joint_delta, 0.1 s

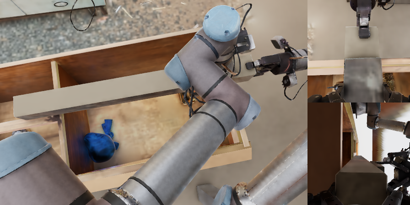R joints 46 -38 82 -47 -45 -87, 536 -375 442, -2 100 -3, 1 3 100, 78. L joints 36 -49 73 -125 -98 -146, 536 -269 493, 0 -24 -97, -100 -3 1, 68. Camera 292 -15 1229, 21 -3 -98, -14 -99 0

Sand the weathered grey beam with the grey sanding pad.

R500500500500500500471 L517459555524526522480
